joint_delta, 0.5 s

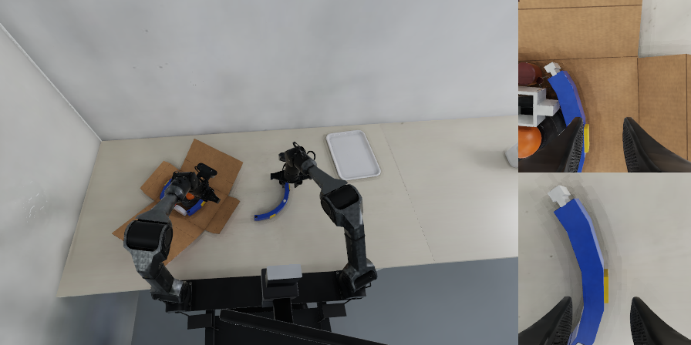R joints 22 124 -93 2 63 25, 394 -135 63, -2 0 -100, -7 -100 0, 44. L joints -12 102 -62 -10 40 33, 359 204 95, 22 -16 -96, -60 -80 0, 30. Camera -99 27 1070, 49 -3 -87, -7 -100 0

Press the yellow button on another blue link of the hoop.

R510536523496432495501 L369554437525510433503
